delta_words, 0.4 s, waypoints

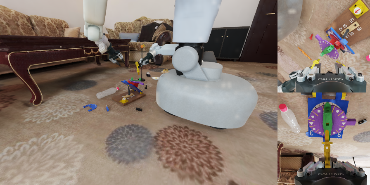R -6 211 1033, -61 45 -66, 75 5 -66, 14. L -124 161 891, 44 71 55, -87 49 6, 36. Camera 474, 0 41 91, 100 0 0

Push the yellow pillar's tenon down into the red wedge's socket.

R tipaway 0 close 14 L right 59 up 13 away 68 tipaway 29 cw 25 tipleft 15 open 1
